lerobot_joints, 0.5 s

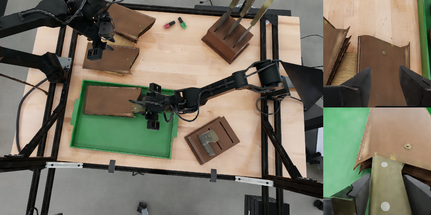R joints 16 125 76 11 10 10, -119 92 52, -3 79 -61, 100 3 0, 33. L joints 33 65 54 -53 15 30, 96 215 164, -1 -49 -87, -100 2 0, 28. Camera -298 0 967, 20 1 -98, 8 -100 1
{"right_j1.pos": 16.3, "right_j2.pos": 124.8, "right_j3.pos": 76.0, "right_j4.pos": 11.0, "right_j5.pos": 9.7, "right_j6.pos": 9.6, "right_grip.pos": 42, "left_j1.pos": 32.7, "left_j2.pos": 65.1, "left_j3.pos": 53.8, "left_j4.pos": -53.1, "left_j5.pos": 15.2, "left_j6.pos": 29.9, "left_grip.pos": 35}

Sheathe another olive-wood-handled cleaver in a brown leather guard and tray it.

{"right_j1.pos": 16.2, "right_j2.pos": 124.6, "right_j3.pos": 76.5, "right_j4.pos": 10.4, "right_j5.pos": 9.7, "right_j6.pos": 9.5, "right_grip.pos": 54, "left_j1.pos": 32.7, "left_j2.pos": 65.1, "left_j3.pos": 53.8, "left_j4.pos": -53.1, "left_j5.pos": 15.2, "left_j6.pos": 29.9, "left_grip.pos": 35}
